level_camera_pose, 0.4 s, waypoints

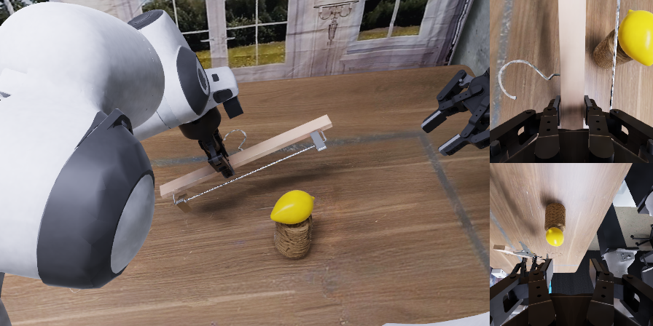R 307 558 524, -69 69 -22, 25 -6 -97, 45. L -38 720 599, 34 94 -4, 22 -12 -97, 26. Camera 879, 0 77 64, 100 0 0
R577640381431569478525494403045 L490680400534594496522488403026

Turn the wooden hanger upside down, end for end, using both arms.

R584641375458590491518499402045 L492699403504598482518481403000
